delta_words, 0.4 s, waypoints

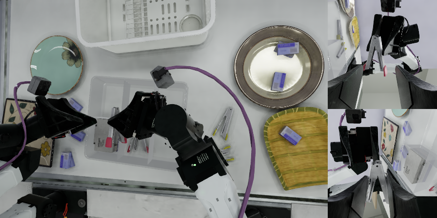R -213 513 -11, -89 27 37, 31 95 6, 31. L -300 511 -16, 92 -1 40, 0 -100 -1, 52. Camera 707, -20 98 2, 98 20 0

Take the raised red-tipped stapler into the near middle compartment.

R down 56 near 28 tipnear 2 cw 4 tipright 35 close 12 L left 10 down 6 near 9 tipnear 2 cw 2 close 2
